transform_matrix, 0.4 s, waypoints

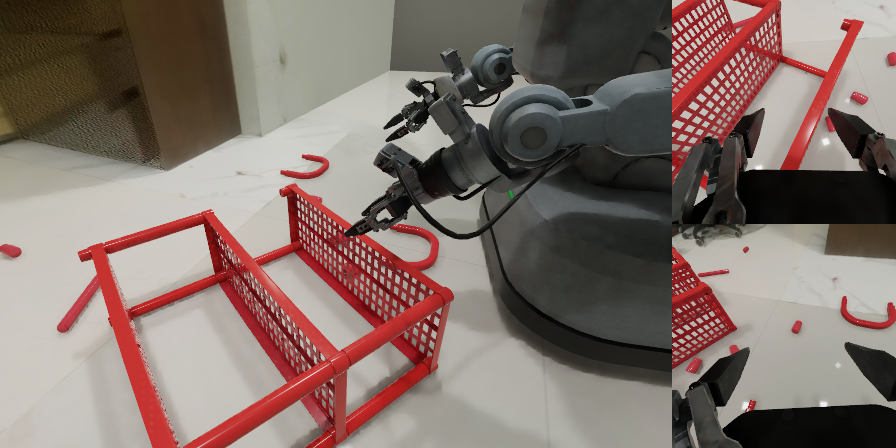R 305 -204 225, 81 12 -58, 13 -99 -2, 101. L 318 221 215, 72 -19 -67, -26 -96 -1, 71. Camera 255 755 554, 16 -83 -54, -98 -18 0
right matrix: 0.574 0.131 0.808 0.305 0.060 -0.991 0.118 -0.204 0.816 -0.019 -0.577 0.225; gripper: 0.101
left matrix: 0.641 -0.263 0.721 0.318 -0.180 -0.965 -0.192 0.221 0.746 -0.007 -0.666 0.215; gripper: 0.071

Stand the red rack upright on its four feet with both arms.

left matrix: 0.677 -0.604 0.422 0.438 -0.527 -0.797 -0.295 0.304 0.514 -0.023 -0.858 0.238; gripper: 0.070
